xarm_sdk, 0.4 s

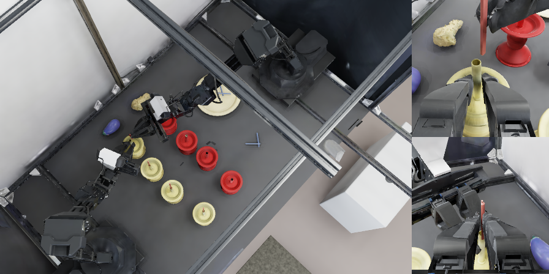R 201 115 168, 32 93 -18, 95 -32 1, 3. L 204 140 103, 33 -87 -37, -94 -35 0, 9. Camera -250 230 1462, 20 -20 -96, -72 -69 0
right.set_servo_cartesian([201.0, 114.5, 167.6, 177.7, -79.6, 73.6])
right.set_gripper_position(44)
left.set_servo_cartesian([203.9, 140.2, 103.3, -179.5, -68.3, -69.8])
left.set_gripper_position(118)

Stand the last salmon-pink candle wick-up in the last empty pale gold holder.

right.set_servo_cartesian([203.0, 119.3, 178.2, 176.2, -81.2, 75.1])
right.set_gripper_position(0)
left.set_gripper_position(0)
